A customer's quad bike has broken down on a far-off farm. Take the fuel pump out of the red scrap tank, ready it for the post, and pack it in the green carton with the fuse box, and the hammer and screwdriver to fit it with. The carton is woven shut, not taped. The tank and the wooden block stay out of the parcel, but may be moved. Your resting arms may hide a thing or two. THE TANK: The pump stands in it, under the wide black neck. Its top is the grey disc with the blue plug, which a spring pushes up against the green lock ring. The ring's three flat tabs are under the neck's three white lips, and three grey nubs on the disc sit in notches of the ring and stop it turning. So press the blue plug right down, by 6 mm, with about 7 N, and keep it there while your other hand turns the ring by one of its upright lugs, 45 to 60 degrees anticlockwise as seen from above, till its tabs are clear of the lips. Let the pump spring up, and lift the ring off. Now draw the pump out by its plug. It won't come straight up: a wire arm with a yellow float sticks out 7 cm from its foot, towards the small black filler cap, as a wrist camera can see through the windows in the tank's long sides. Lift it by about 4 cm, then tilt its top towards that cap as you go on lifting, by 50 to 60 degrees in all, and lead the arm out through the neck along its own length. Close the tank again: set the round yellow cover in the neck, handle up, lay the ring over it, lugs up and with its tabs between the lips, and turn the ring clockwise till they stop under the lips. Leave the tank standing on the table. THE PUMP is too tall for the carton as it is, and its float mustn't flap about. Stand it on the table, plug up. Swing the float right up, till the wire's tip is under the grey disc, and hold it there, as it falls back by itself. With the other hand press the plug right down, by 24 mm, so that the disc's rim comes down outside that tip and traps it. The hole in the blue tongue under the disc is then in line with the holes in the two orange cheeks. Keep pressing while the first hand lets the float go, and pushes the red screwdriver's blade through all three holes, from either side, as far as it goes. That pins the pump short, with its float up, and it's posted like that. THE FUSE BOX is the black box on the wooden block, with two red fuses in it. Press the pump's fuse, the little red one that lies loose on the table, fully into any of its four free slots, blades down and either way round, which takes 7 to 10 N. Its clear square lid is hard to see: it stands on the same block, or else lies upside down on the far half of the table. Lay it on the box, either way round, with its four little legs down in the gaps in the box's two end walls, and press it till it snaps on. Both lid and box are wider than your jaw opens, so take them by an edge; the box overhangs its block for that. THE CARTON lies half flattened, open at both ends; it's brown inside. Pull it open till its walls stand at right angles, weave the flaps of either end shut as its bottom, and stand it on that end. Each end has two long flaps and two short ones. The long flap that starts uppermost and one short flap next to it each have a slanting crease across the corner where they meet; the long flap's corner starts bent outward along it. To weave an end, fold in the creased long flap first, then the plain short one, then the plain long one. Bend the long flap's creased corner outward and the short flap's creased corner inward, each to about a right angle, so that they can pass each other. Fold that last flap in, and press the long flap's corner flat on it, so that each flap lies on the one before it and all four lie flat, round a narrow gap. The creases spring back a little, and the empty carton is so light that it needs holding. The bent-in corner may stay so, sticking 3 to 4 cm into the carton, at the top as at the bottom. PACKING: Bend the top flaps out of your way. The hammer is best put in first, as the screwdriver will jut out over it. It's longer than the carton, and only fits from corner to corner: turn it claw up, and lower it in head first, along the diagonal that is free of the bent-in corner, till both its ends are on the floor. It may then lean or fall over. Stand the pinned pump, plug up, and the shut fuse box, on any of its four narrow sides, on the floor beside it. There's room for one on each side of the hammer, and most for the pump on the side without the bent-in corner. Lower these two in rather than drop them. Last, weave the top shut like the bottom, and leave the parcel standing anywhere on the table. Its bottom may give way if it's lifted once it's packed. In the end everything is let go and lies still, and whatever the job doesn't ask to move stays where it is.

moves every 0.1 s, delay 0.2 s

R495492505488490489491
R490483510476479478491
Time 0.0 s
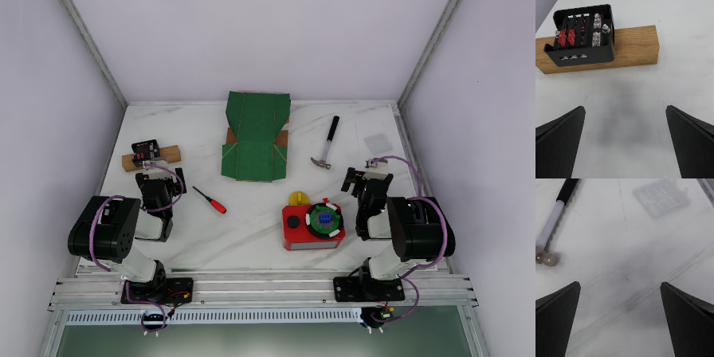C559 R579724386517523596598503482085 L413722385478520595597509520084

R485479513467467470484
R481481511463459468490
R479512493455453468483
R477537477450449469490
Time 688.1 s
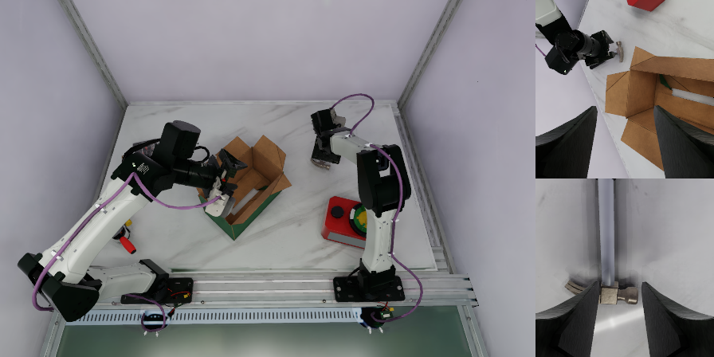C559 R554734411524582552594494466045 L484666348584555507457573447059

R497474517509501502500
R497474517510501502500
R496474518510501502500
R497474518510501502500
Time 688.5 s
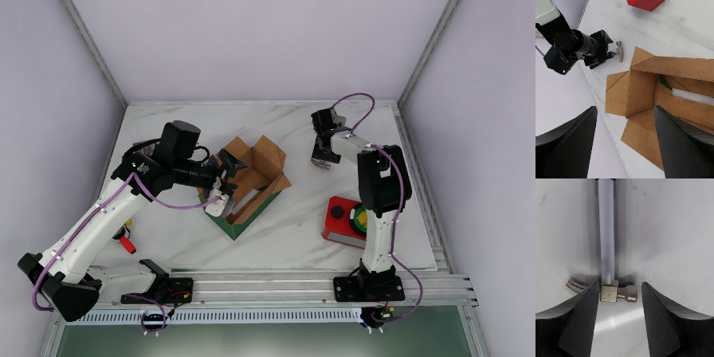C559 R554733411524582552594494466045 L484666348584555507457573447059

R496474518510501502500
R496474518510501502500
R496474518510501502500
R496474518510501502500
R497474518510501502500
R497475517509501502500
R498479514508500501500
R498485511506500501500
R499490509505500500500
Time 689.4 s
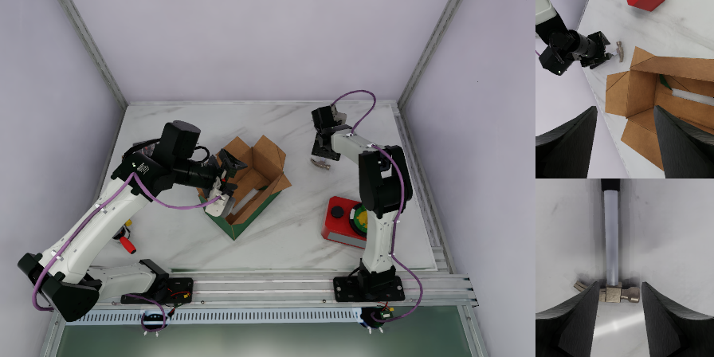C559 R553730413524580555594496465045 L484666348584555507457573447059

R499490509505500500500
R499490508505500500500
R499501512505500500500
R499509515505499500500
R499512516505499500500
R500519514503499500500
R501526511
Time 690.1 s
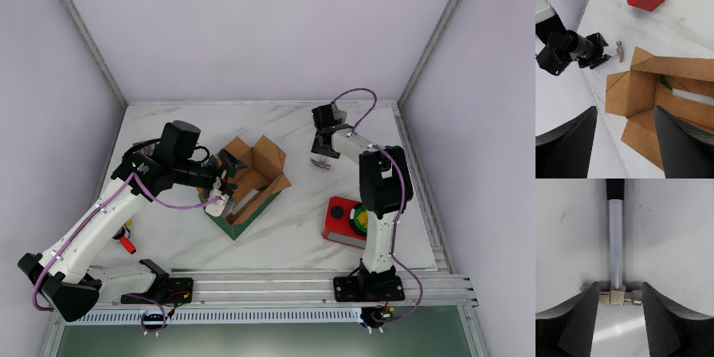C559 R553729415523579558594498465045 L484666348584555507457573447059

R502531508
R502531506
R502525504
R502523503
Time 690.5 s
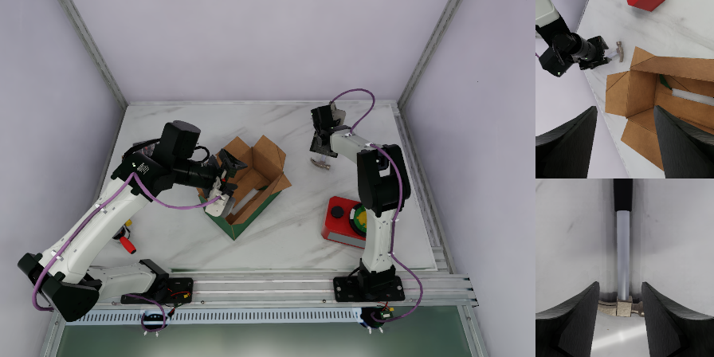C559 R552731418522577560594500465045 L484666348584555507457573447059

R502524501
R503527500
R503531499497498498500
R504531497497498498500
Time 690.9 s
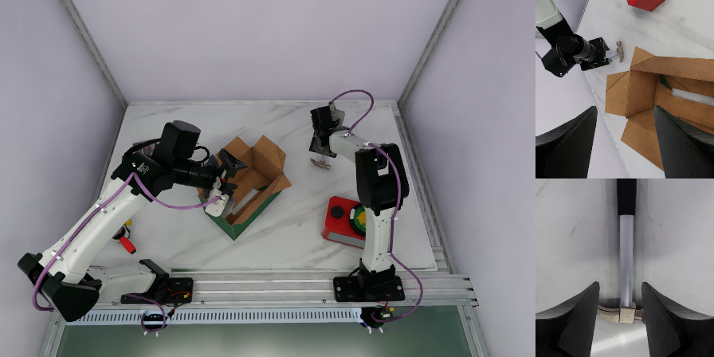C559 R552732419522576561594501465045 L484666348584555507457573447059

R504529496497498498500
R504526495496498498500
R503523496497498498500
R503522496497498498500
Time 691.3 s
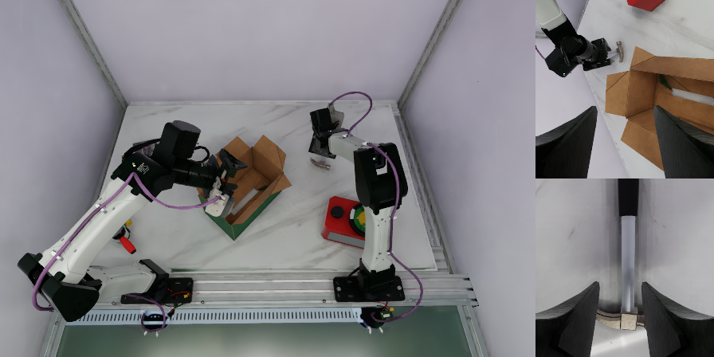C559 R551734419522576561594501465045 L484666348584555507457573447059

R503522496496498498500
R504523496496498498500
R504523495496498498500
R504523495496498498500
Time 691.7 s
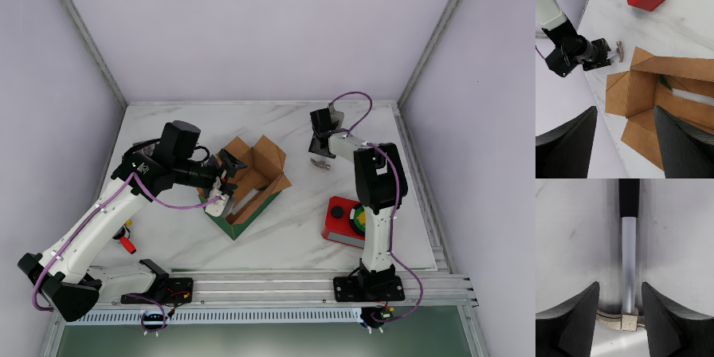C559 R551734420522576562594502465045 L484666348584555507457573447059

R504523495496498498500
R504523495496498498500
R504523495496498498500
R503521495496498498500
R502515496497499499500
R501505500
R502504499
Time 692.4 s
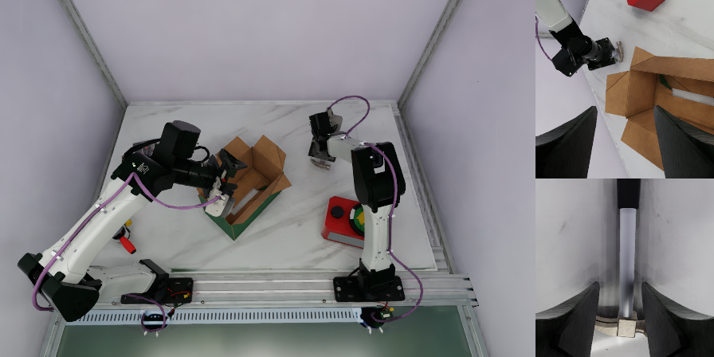C559 R552739419522577560594499467045 L484666348584555507457573447059

R502504498
R502504498
R502504498
R502504498
R502504498
R502504498
R502504498
R502504498
R502504498
R502503498
R502503498
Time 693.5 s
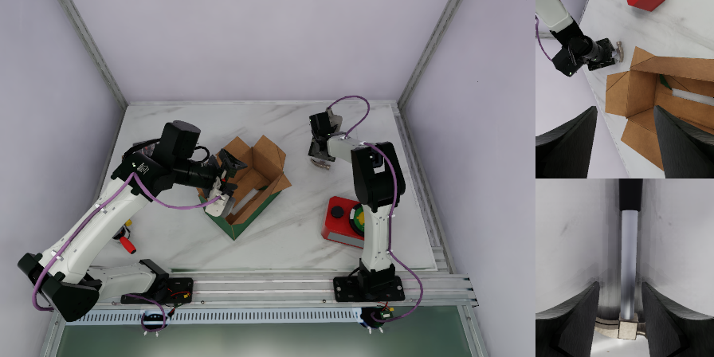C559 R551739419521577561594500467045 L484666348584555507457573447059

R502504497
R502503497
R501503497
R502503497
R502503497499500499460
R502503497499500499460
R502503497498500499467
R501504496498500499487
R501504496498500499487
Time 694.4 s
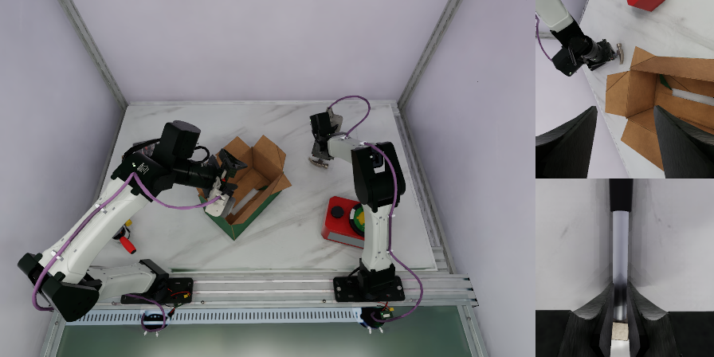C559 R552739420521576561594500467014 L484666348584555507457573447059

R501503496498500499487
R501504496
R501503496
R501503496
R501504496
R501504496
R501503496
R501503496
R501504496
R501503496
R501504496
R501503496498500499514
R500503497
R500502498499500500516
R500502498499500500505
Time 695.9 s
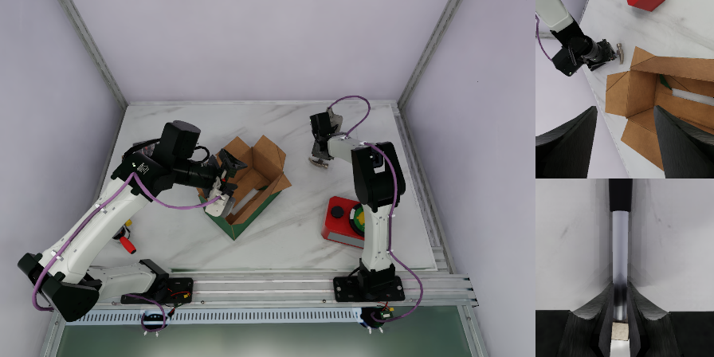C559 R552739420521576561594501467020 L484666348584555507457573447059

R500501498499500500518
R500501499499500500516
R501490497498500499511
R501479495
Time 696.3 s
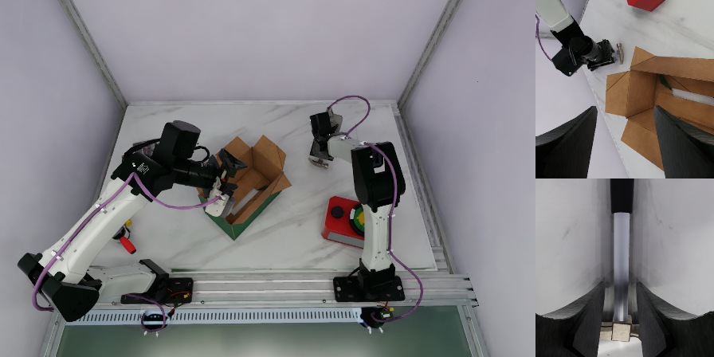C559 R551739420521576562594501467039 L484666348584555507457573447059

R499465487497500499500
R496451479497501499500
R496451482
R496452492
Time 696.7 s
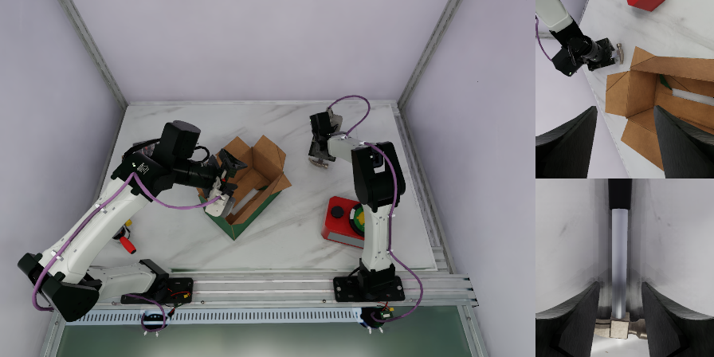C559 R552739418522578559594499467045 L484666348584555507457573447059

R494458502506501501500
R494464506507501501500
R493465508508501501500
R493465508508501501500
